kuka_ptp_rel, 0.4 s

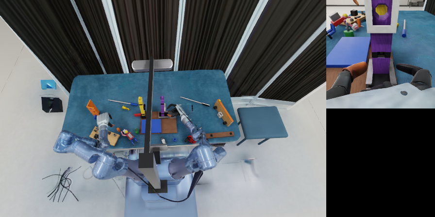R joints 15 -122 66 -63 19 -13 -101, 456 -88 73, 2 97 -24, 100 -2 0, 49, tips 1 96 119, -9 136 137, -13 79 74, -29 85 66, -47 88 59. L joints -33 -70 -7 -117 27 78 34, 372 331 111, 14 -41 -90, 95 31 0, 49, tips -1 96 121, 14 140 136, 23 76 91, 36 82 76, 55 87 71. Camera -157 -29 1265, 47 -2 -88, -5 -100 -1

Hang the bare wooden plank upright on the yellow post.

R: PTP_REL {A1 -3.92, A2 8.05, A3 -2.86, A4 -4.39, A5 0.70, A6 -1.46, A7 3.70}
R: GRIP(56.1)
L: PTP_REL {A1 0.76, A2 -0.99, A3 -2.13, A4 -3.74, A5 -7.26, A6 8.11, A7 2.35}
L: GRIP(56.8)
